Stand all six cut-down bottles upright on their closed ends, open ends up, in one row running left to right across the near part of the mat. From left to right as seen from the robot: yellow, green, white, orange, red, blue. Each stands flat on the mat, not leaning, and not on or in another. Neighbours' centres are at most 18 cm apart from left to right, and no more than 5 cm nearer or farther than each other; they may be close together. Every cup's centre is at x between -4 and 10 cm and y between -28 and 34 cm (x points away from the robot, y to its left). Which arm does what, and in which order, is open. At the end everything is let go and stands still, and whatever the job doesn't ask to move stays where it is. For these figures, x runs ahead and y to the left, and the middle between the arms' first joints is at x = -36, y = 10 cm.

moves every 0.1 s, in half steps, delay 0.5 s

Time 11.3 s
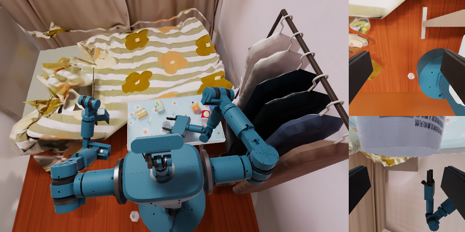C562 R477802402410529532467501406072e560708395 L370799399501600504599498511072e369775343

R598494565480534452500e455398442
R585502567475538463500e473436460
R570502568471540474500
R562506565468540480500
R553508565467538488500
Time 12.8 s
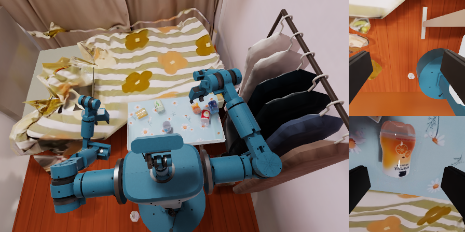C562 R531799443482598501411484457072e557670390 L370799399501600504599498511072e369775343

hold
hold
R499506498497500499500
R498512496498500496500
R493534495497500495500
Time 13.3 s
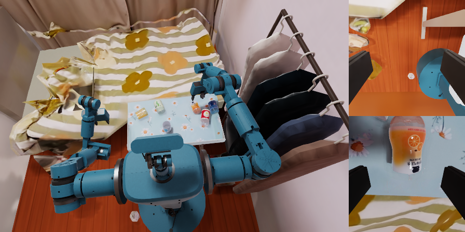C562 R534801449483598490407481469072e561684395 L370799399501600504599498511072e369775343

R488550490496500493500
R487566488
R488572490
R491566491
R492556493
R494534496
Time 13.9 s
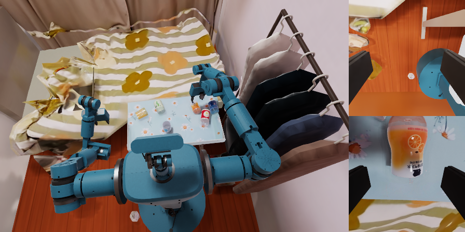C562 R533806449486598488406483469072e559690396 L370799399501600504599498511072e369775343

R496516497
R499506498500500500495
R500502500500500500495e509506500
R500500500500500500495e509506500
R497500499498500501495
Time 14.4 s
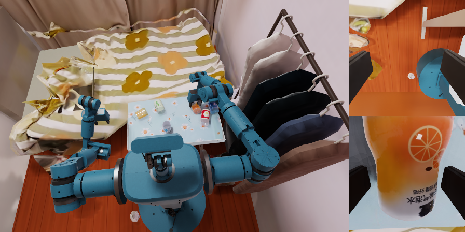C562 R531822446487598487406484469072e556703396 L370799399501600504599498511072e369775343

R500500500500500500495
R500500500500500500495
R499500498500500500495
R500500500500500500495
R500500500500500500495
